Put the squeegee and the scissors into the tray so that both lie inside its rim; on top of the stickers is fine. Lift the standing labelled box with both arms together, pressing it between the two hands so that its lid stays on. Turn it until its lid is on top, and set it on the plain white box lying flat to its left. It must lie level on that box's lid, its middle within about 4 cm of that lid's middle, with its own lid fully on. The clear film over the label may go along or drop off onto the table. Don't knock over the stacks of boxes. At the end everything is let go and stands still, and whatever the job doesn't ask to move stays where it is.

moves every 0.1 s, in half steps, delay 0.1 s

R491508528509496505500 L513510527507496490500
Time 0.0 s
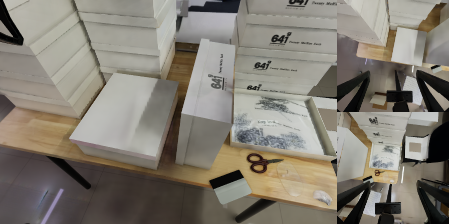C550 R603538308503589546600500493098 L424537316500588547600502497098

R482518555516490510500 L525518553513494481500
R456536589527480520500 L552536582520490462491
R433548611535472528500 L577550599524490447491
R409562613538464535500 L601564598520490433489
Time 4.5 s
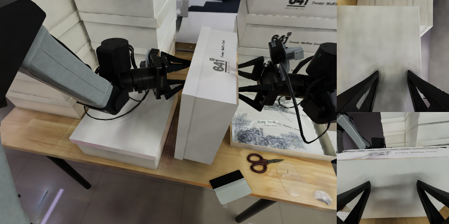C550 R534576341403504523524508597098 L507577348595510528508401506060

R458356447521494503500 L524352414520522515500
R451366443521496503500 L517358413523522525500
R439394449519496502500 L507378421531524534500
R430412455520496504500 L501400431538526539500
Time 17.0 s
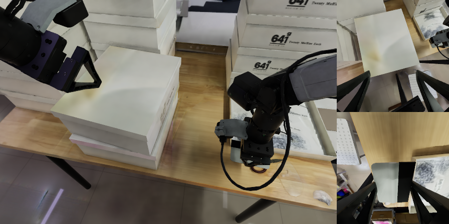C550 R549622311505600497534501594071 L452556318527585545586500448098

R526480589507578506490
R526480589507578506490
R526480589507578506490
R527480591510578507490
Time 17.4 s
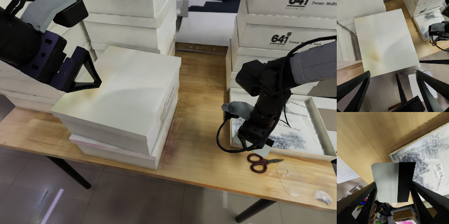C550 R555623322504600496566500575071 L452556318527585545586500448098

R529480590510580507490
R529478590509580505490
R529478590507580506490
R530480592509580505490
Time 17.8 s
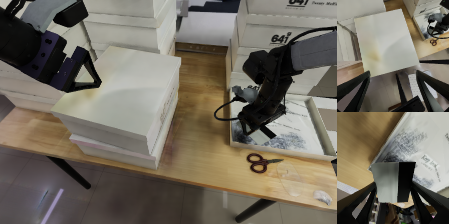C550 R561624334504600495590499544071 L452556318527585545586500448098

R529502586509572505490
R527526576509566505490
R516550552507544506490
R507564534507528506490
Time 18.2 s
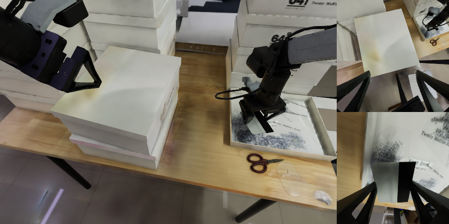C550 R566629343503600494599498512071 L452556318527585545586500448098

R500548529509514505490
R500534518504508505490
R502514510504506503490
R502502508504504503490
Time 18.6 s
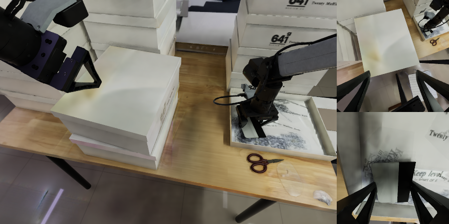C550 R566639346502600496600498505071 L452556318527585545586500448098

R502494510504504503490
R503494507
R503494507502504504518
R503494507502504504518
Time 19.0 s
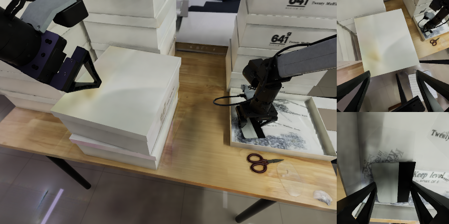C550 R566639346502600497600498504071 L452556318527585545586500448098

R503494507502504504515
R501494506
R501494506
R501494506
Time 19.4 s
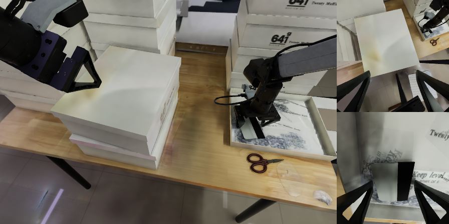C550 R566639346501600497600500503087 L452556318527585545586500448098

R501494506
R500494504
R498494505
R500494504
R500494504
R500494504
R500494504
R500494504
R500494504
R500496504
R500496504
R500496504
R500496504
R495458522512500501500
R493422541519500502500
R490386522519500502500
R490360498514502502500
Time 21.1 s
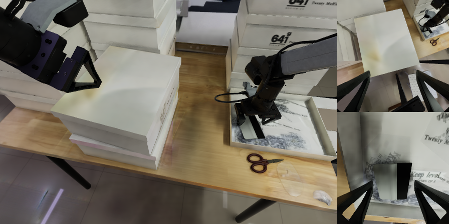C550 R566635348499600500600501502087 L452556318527585545586500448098

R490406421502506499495
R489468353488510497495
R485518313480512496494
R478528316485514496500
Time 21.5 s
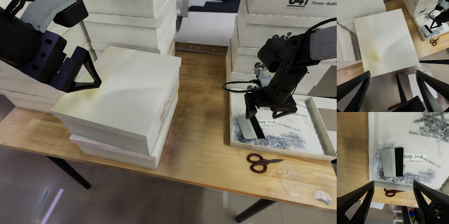C550 R566620337499600502600501499082 L452556318527585545586500448098

R477518338493516499495
R481512355497516499500
R488532399497512499500
R494550435495510498500
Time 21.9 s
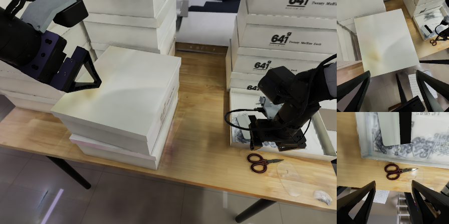C550 R562623312499600500600501493077 L452556318527585545586500448098

R500542462494506496500
R503532463491502495500
R505528463489500496500
R505526464489500496500
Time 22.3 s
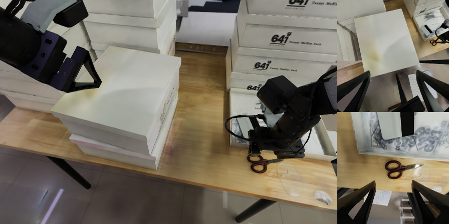C550 R561626310498600502599502489077 L452556318527585545586500448098

R504524465489498496500
R504524467489498496500
R503520474491498495500
R501512484
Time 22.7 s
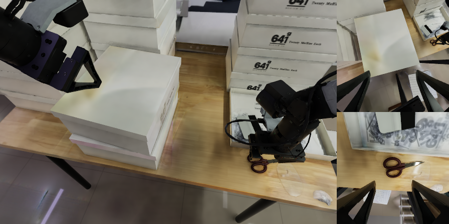C550 R562628307499600499599501489077 L452556318527585545586500448098

R501504493
hold
hold
hold
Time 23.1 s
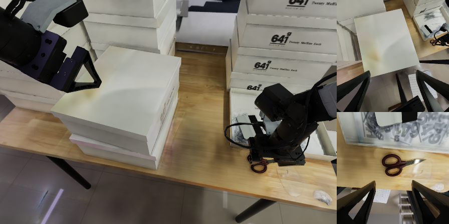C550 R562629306500600498599500490077 L452556318527585545586500448098

hold
R503520501
R505542502
R508554498499498498500
R509554496
R509540500
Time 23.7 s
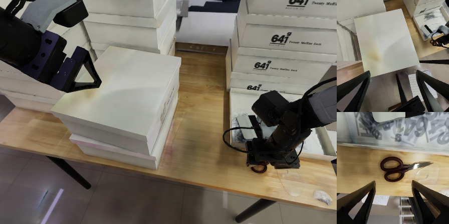C550 R562636306500600498599500490077 L452556318527585545586500448098

R507530501
R507522501
R505518502
R505512502
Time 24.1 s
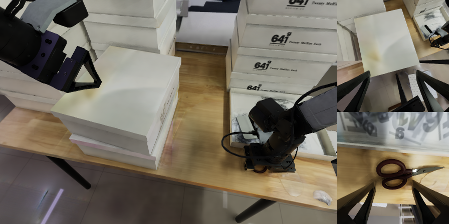C550 R562641306500600498599500490077 L452556318527585545586500448098

R507510501
R508510503
R507510501
R505510502
R505510502
R507510501
R507510501
R507510501
R507510501
R505510502
R505510502
R507510501
R507510501500498500460
R507510501500498500460
R509506500497498499460
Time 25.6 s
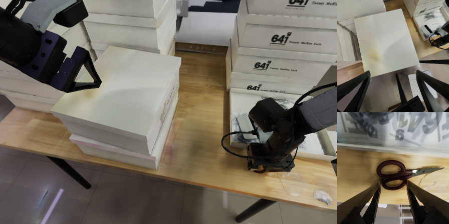C550 R562641306500600499599500490053 L452556318527585545586500448098

R508504498497498499460
R506504499498496501460
R505504497498496501460
R497476499505496502490
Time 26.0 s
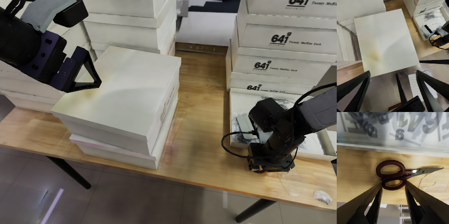C550 R562641306500600499599500490049 L452556318527585545586500448098

R488446499513498505490
R479392521524498509490
R464346555535498514490
R500372575519502509490
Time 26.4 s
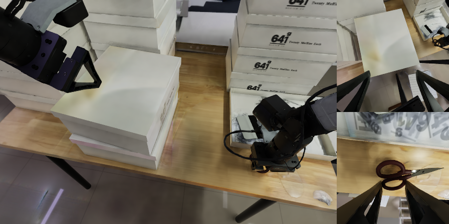C550 R561632305498600502600502491049 L452556318527585545586500448098

R537416584500506500490
R568456603491506495490
R582476610489504496490
R579486631
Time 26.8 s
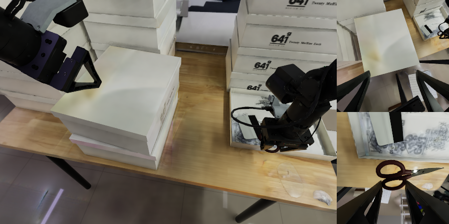C550 R567621315499600499599501485049 L452556318527585545586500448098

R575488651504498500490
R572490663507498501490
R575492661507498501490
R568514640509498500490
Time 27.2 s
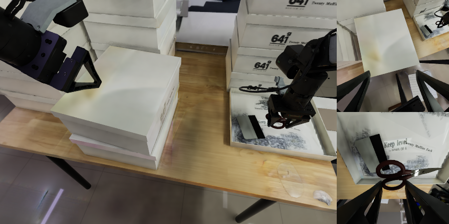C550 R580621336500600495598499482049 L452556318527585545586500448098

R559536621509498500490
R536560572504498500490
R520572539
R512558521504496500490
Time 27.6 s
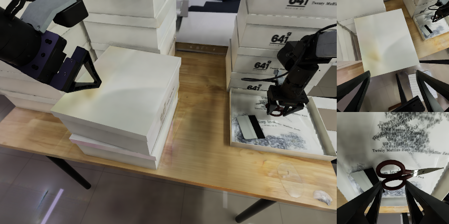C550 R587631351499600495598500481049 L452556318527585545586500448098

R511542519506498499490
R512520512
R511510504
R512504501
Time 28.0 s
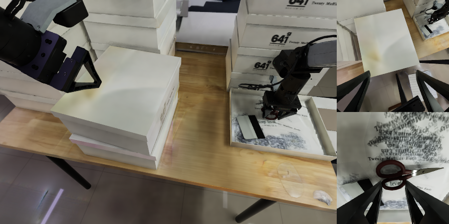C550 R587637354499600498598500481049 L452556318527585545586500448098

R512504501
R512504501500498500519
R512504501500498500519
R512504501500498500516
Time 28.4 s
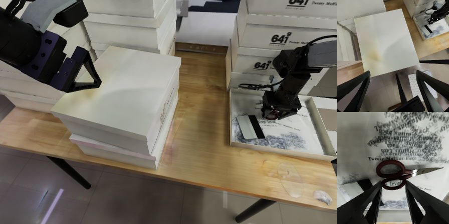C550 R587637354499600498598500482059 L452556318527585545586500448098

R509504500
R504502500
hold
hold
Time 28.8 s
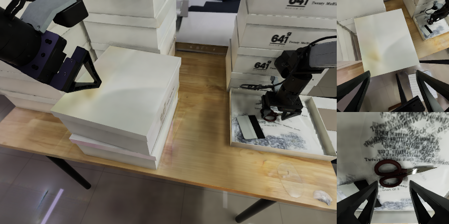C550 R588638354499600498598500482067 L452556318527585545586500448098

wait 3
R500462518509502500500
R499426536517502499500
R500378542522500499505
R500330551526500499505
R499314531522500501520
R498322505517500499518
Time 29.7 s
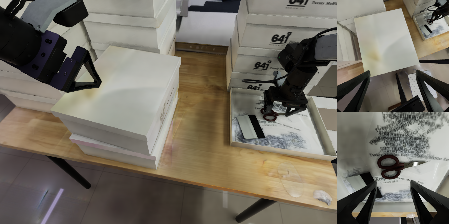C550 R588628354499600498598500483076 L452556318527585545586500448098

R499368478506502499517
R498410472500502500509
R499444483500500500505
R498458496
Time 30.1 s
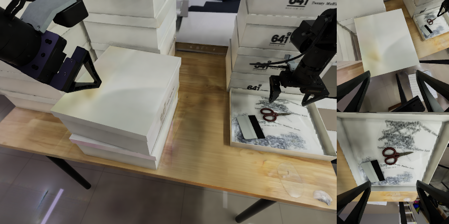C550 R588613350499600496598500483097 L452556318527585545586500448098

R498460505506500499500
R499460507508500498500
R498460510509500500500
R498460510509500500500
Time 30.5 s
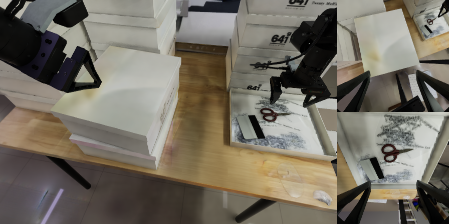C550 R588613348499600494598500483097 L452556318527585545586500448098

R498462510509500500500
R499468512509500500500
R498478510506500499500
R499490507
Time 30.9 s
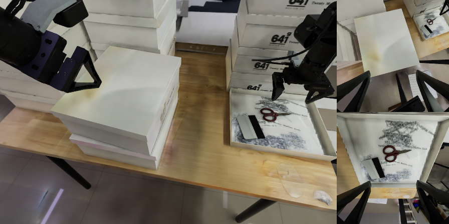C550 R588609349499600497598500483097 L452556318527585545586500448098

R500496504
hold
hold
hold
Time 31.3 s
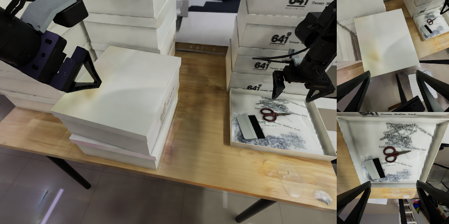C550 R588608349499600498598500483097 L452556318527585545586500448098

hold
hold
hold
hold
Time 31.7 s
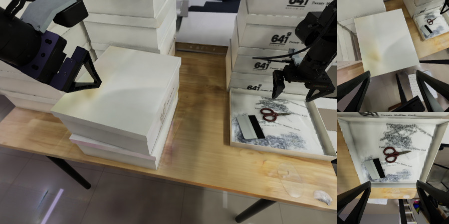C550 R588608350499600498598500483097 L452556318527585545586500448098

hold
hold
hold
hold
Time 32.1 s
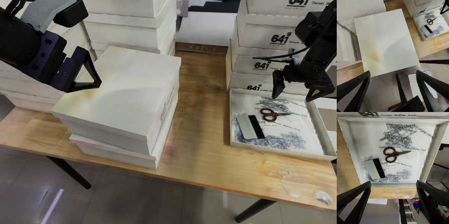C550 R588608350499600498598500483097 L452556318527585545586500448098

hold
hold
hold
